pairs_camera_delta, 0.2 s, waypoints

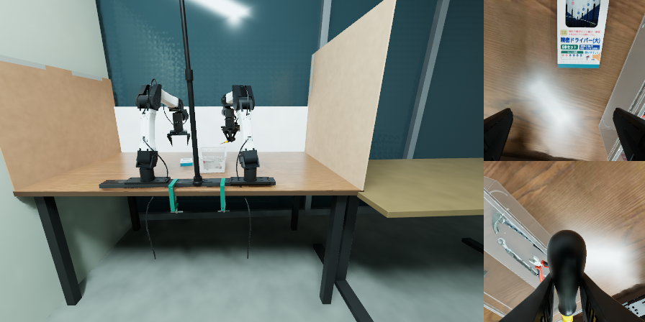R -74 -133 1230, 1 96 28, 82 16 -55, 23. L -394 -107 1231, -1 95 32, 97 -7 25, 91. Camera 369, 0 -97 -26

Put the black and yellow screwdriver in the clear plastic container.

R: position x=-69 y=+18 z=+20 rotation rx=-2.1 ry=-1.4 rz=-0.8 grip=-23 | L: position x=+0 y=+0 z=+1 rotation rx=-0.4 ry=+0.5 rz=+0.1 grip=+1
